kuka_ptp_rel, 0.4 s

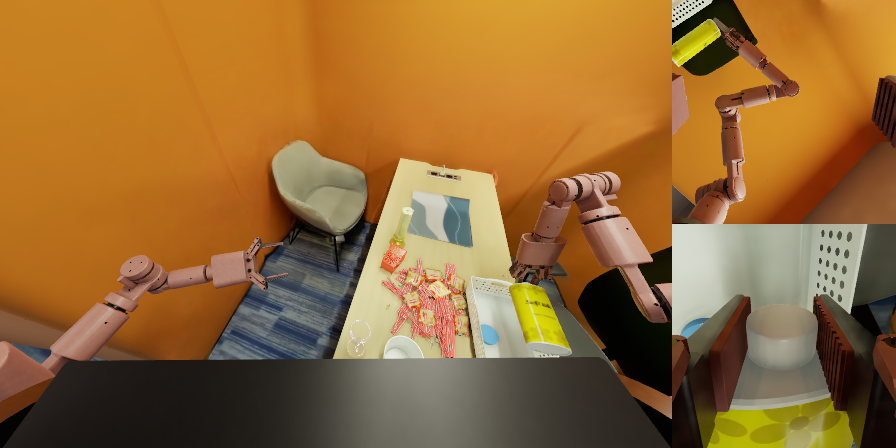R joints -78 45 106 -90 39 127 16, 378 -593 170, -24 -19 -95, -25 -94 25, 30. L joints -80 -85 94 -106 -101 58 -59, 408 141 285, 22 -98 0, 80 18 57, 81. Torso joints 188. Base. Camera 60 0 795, 69 0 -73, -1 -100 0

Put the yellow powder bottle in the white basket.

R: PTP_REL {A1 -10.19, A2 3.86, A3 0.55, A4 1.89, A5 -3.23, A6 -15.06, A7 2.25}
R: GRIP(0.0)
L: GRIP(81.4)
SET_base({forward 0.0, left 0.0, turn_left -0.09})
